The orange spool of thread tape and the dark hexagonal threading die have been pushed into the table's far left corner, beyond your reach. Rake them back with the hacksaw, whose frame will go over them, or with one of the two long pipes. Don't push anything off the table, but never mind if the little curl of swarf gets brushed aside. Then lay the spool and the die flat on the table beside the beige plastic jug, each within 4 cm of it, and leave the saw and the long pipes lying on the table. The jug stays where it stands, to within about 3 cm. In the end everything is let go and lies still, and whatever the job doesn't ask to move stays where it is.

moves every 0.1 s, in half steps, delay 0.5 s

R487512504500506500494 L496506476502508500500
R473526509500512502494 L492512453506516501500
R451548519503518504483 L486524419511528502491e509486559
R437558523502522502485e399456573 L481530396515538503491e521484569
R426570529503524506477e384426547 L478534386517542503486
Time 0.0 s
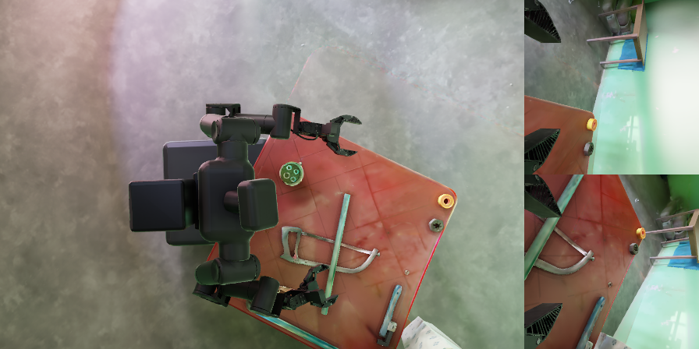C589 R569953155578558521527498404108e445940160 L596953293595526485485498401108e451945309

R419576527503526508483 L479530382514542501490
R418576529503526508477 L479530384514544501488
R416582529503526508484e423410503 L482528385516544501492
R420576532505524507479e443424500 L482526389516544501490
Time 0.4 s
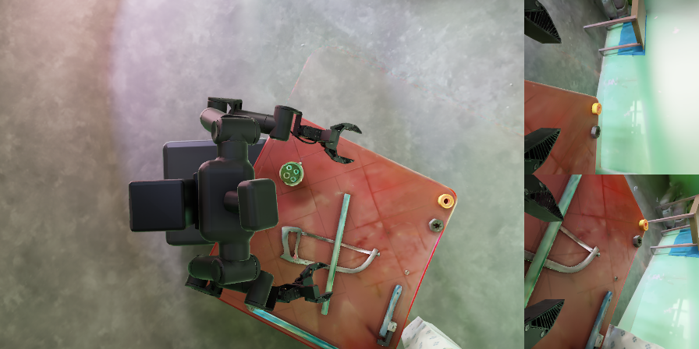C589 R564958157581558512517498401098e435937168 L594955281592527473471504405106e453944315

R424574532505520507485 L482528389517544503493
R444556526503514506486 L483528393518542501489
R459542520503512506492e488476488 L483526391516542501492
R479518510502506502495e496488464 L481526392516544501489
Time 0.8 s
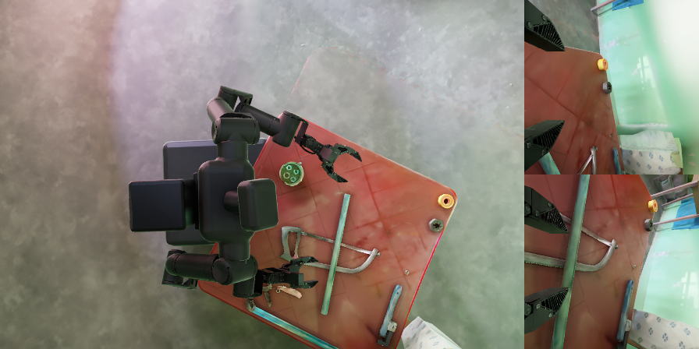C589 R550971160581558496496498400073e416922175 L589962257579533449442513419091e461943323

R491508508 L485524391516544501492
R498504502 L484526389516544501489
Re506498456 L484526389516542499492
Re508496442 L484526387516542499489
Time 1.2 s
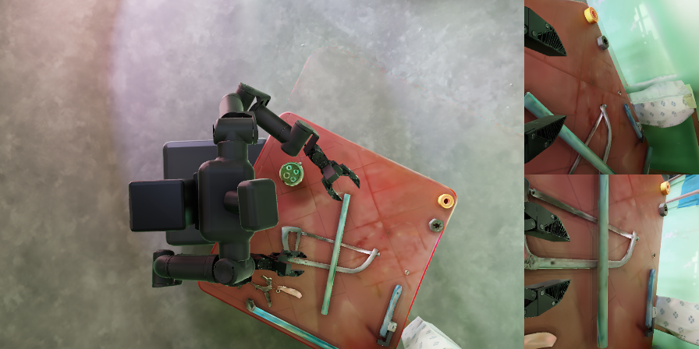C589 R538983164578561486482500402053e408911176 L585968234559542431420520443080e477943325

L482526385516544501492
L484526389516542499489
Re511494447 L487526395514538500492
Re516492430 L490520423510528500493
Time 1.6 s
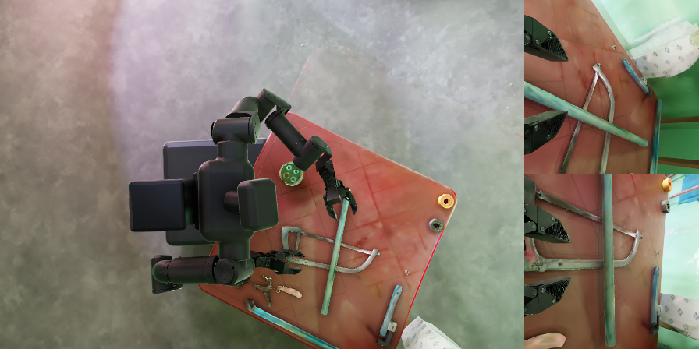C589 R536984165578561485480500402051e408910172 L580975212535552422406523474069e496942319

L497514448508518499500
L500508478506508499500e529480481
Re509496472 L501500492e518486497
Re509496472 L504502501
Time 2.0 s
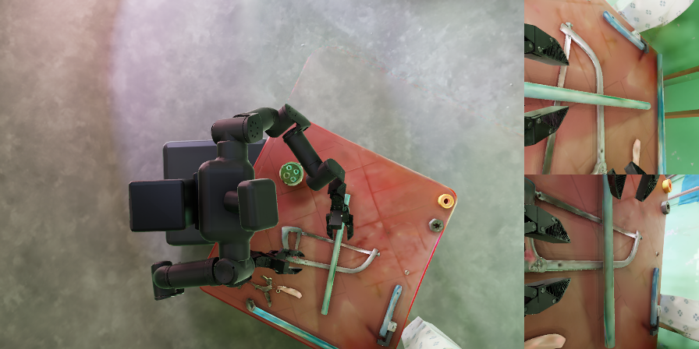C589 R536984165578561485481501402050e409909166 L575980189510560421403523506057e513938305

hold
hold
hold
hold
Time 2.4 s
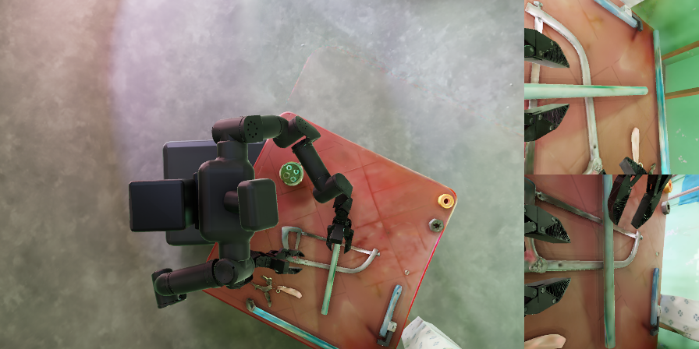C589 R536984166578561485481500402050e410909160 L574983179501564423404522518053e521934296

hold
hold
hold
hold
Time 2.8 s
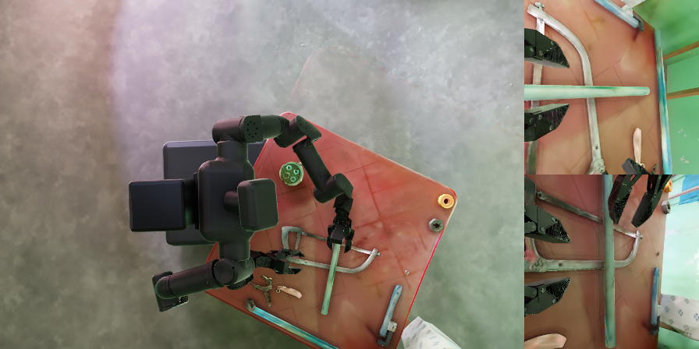C589 R536984166578561485481500402050e411909157 L574983180501564423404523518053e521933296

L498514490
L498528478
L495542474498502500495
L496550476498502500495
L496548489e507494482
L495538495e511492492
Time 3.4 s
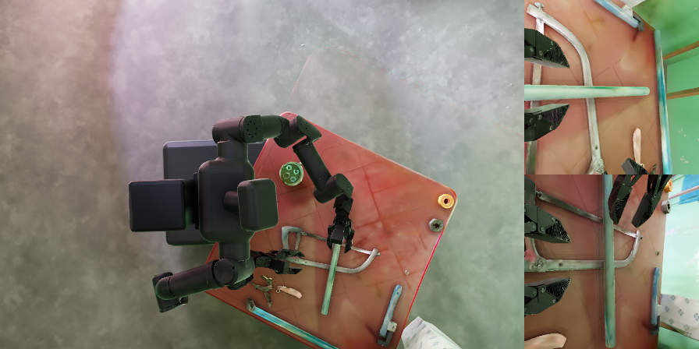C589 R536984166578561485481500402050e411908157 L574983179501564423404523518053e521933295

L500520502502500500460
L500506500502500500460
L500498498500500500461
L500498498500500500476
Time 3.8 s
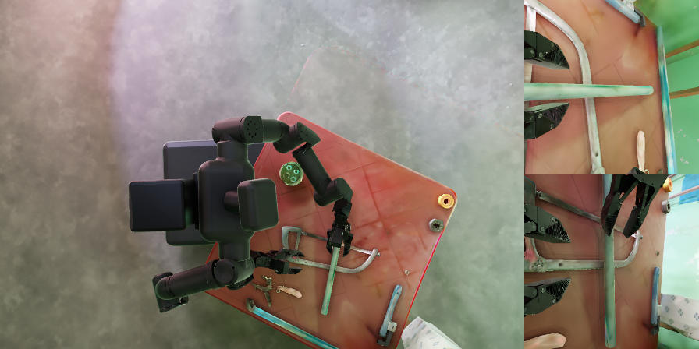C589 R536984166578561485481500402050e411908157 L574991174500563422404523518049e521933290

L500498500500500500476
L500498500500500500476
L500486500
L500474500
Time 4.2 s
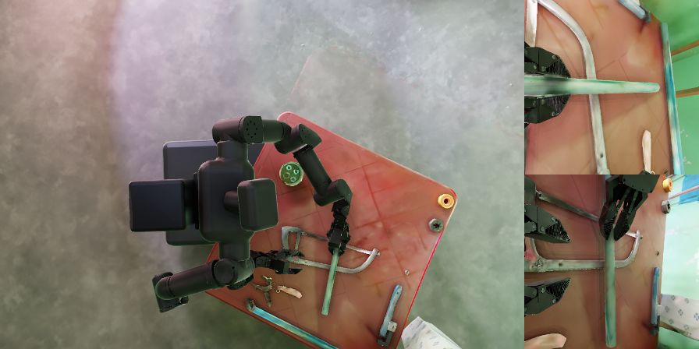C589 R536984166578561485481500402050e411908157 L574995174500564423404522518024e522933290

L502458500
L504450499
L504458499e519484517
L504468499e519482515
L503486504
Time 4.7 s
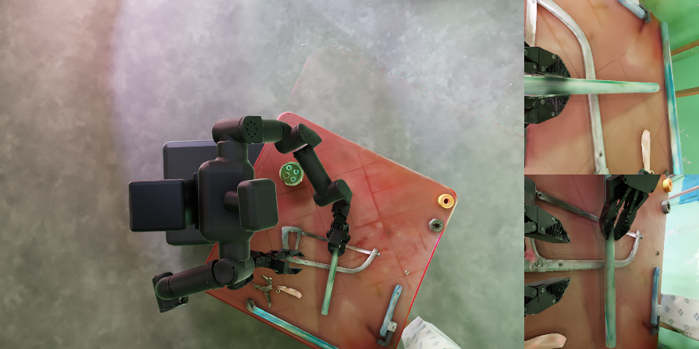C589 R536984166578561485481500402050e411908157 L573993174500564423404522518025e523932290

L500494500
hold
hold
hold
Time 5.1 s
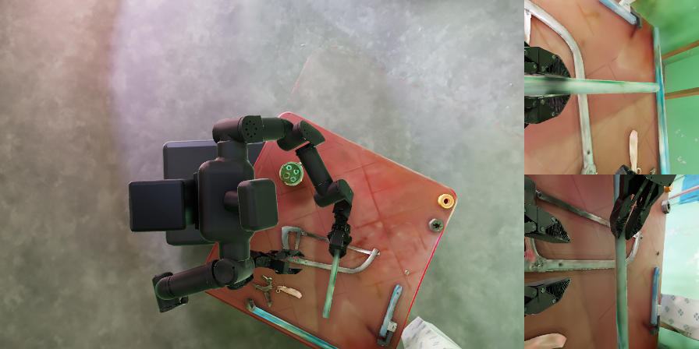C589 R536984166578561485481500402050e411908157 L574985174500563423404522518025e525931292

L500500522498492502490
L500502545498484502490
Re510496474 L498504578499474504490
Re510496468 L495502596497466507490
L493502609495462507490
L491502611495462507490
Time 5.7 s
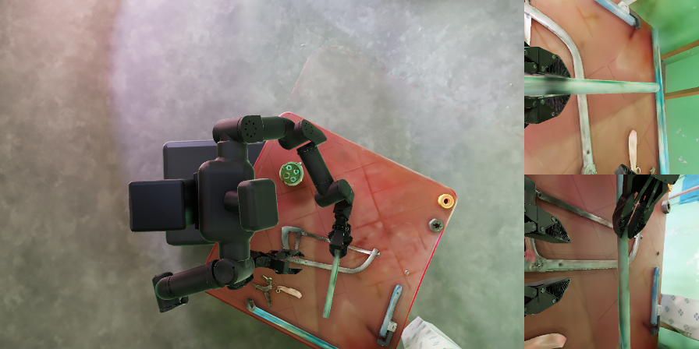C589 R536984166578561485481500402050e411908156 L574984175501564423404522517025e525930295

R509518496 L491502609495460509490
R519536495e527532483 L493502609495460509490
R528550495500500500495e534542484 L491504607495460507490
R530556495498500500495 L493504609497458507490
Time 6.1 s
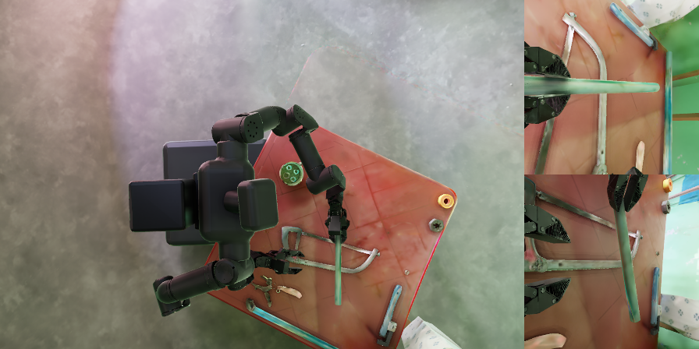C589 R536984166578561485481500402050e412908153 L574985191515563424402520496025e517934309

R522548496 L491506609495460509490
R514534498 L493504609495460507490
R506518497500500500460 L496506613497458507490
R502504498500500500460 L493506611497458509490
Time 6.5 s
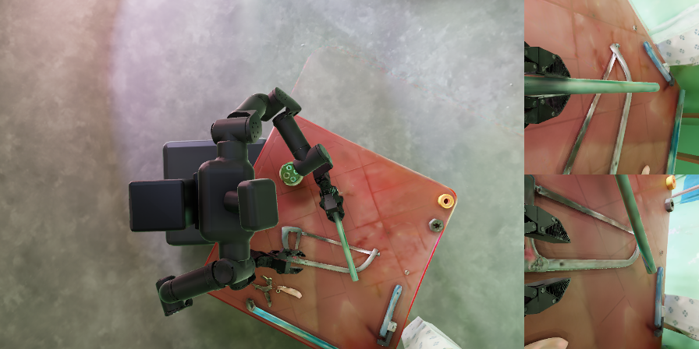C589 R538990165577562485481500402050e415912153 L574985214534562429406514468025e500938323

R502498498500500498464 L494506615497458509490
R502498498500500498481e508498478 L494506615497460507490
R502498498500500500481e510498478 L494506617497460507490
R502498498500500500481 L495506619497458507490
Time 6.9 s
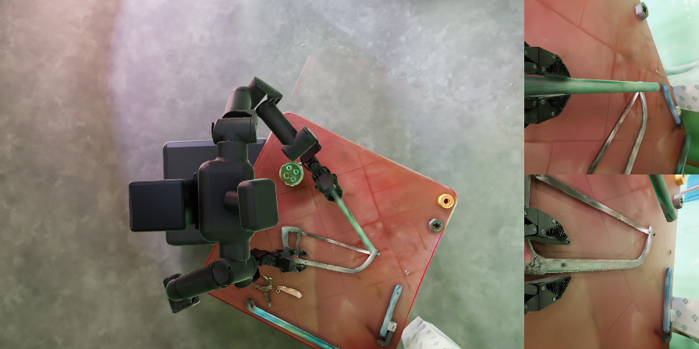C589 R541998165577562485481500402041e419918153 L573985236551562440420509441025e483939332

L494514617497460507490
L494524613497462509490
R502484498 L497544572499476504490
R502470500 L495562531500490502490
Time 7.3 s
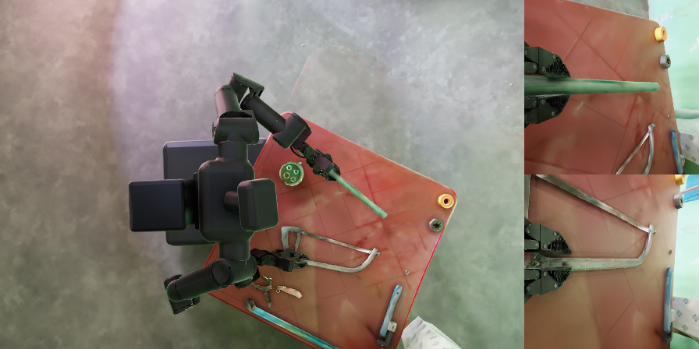C589 R541999164577562485481500402019e420918152 L573986259563564456440504420025e466938334

R504452499 L493556507
R506442499 L494538501
R504452499 L500516500500500500514
R504462499 L498508500500500500514
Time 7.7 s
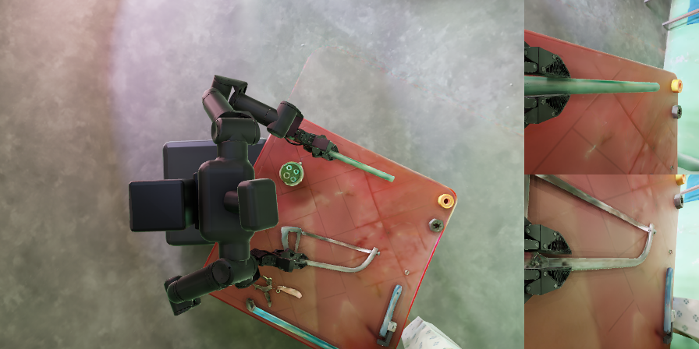C589 R541999164577562485481500402019e420918151 L572989281570566472463500407025e454936332

R502480500 L496506501500500502512
R506488499 L498504500500500500505
R504494499
R504494499
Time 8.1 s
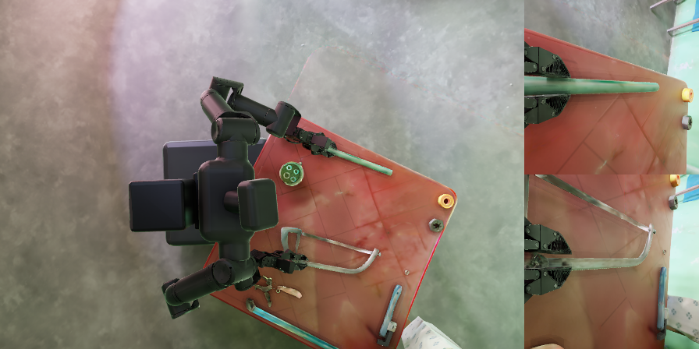C589 R541991164577562485481500402019e418915149 L572998283570566474465500406025e452937331

R504492499 L498502498
R504492499 L498502500
R504494501
hold
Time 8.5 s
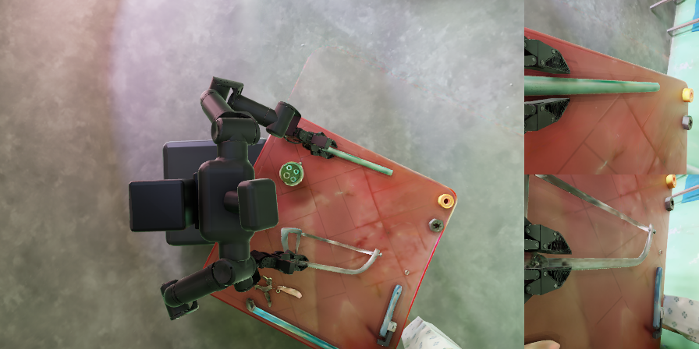C589 R541988164577562485481500402019e418913149 L572998283570566474465500406037e452937331

hold
hold
R521498513 L500478500500500500513
R541500523500498500490 L500454500500500500513
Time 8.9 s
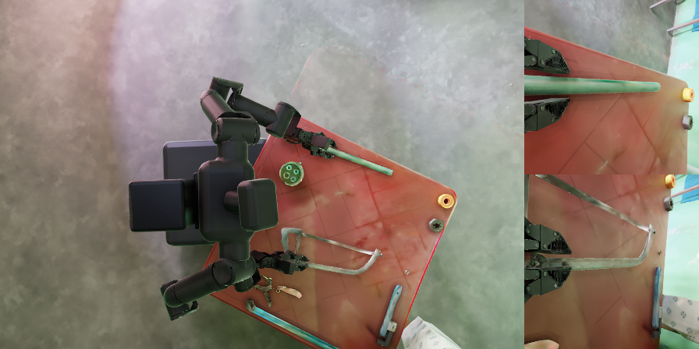C589 R541988164577562485481500402019e418913148 L572999283570566474465500406037e452937331

R576496539500496498490 L509440492503510504523
R598496550500494498490 L511442484505520507517
R616494561502494498490 L523452480509528506516
R625494563502494498490 L524468475510532508509
R630490566501494496490 L523478471510532510510
